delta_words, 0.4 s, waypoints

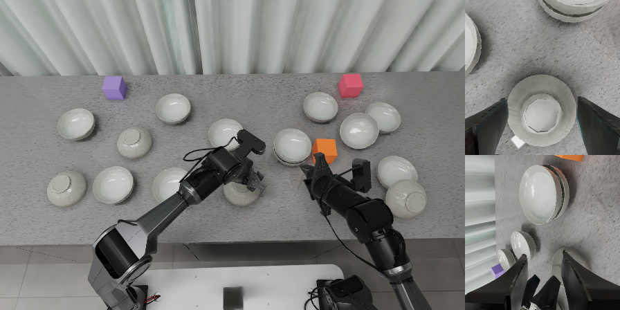R 194 675 278, -25 70 67, 24 72 -66, 31. L 42 751 315, 28 91 31, 77 -2 -64, 67. Camera 850, 0 90 44, 100 0 0

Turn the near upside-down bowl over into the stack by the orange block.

R right 0 tipaway 0 open 1 L left 8 down 15 near 8 tipnear 2 cw 3 tipleft 3 open 1
